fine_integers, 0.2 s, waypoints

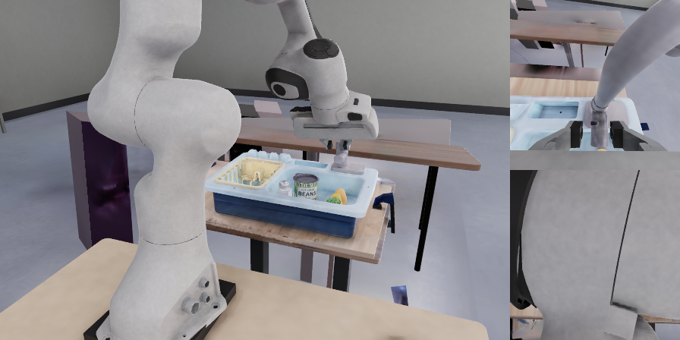R 472 -179 159, 49 -8 -87, -1 -100 9, 31. Camera -474 -352 467, 85 36 -37, 39 -92 -1
47177,-17917,15872,29488,287,7807,3081

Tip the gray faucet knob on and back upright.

47562,-19982,15889,29632,263,7654,3273
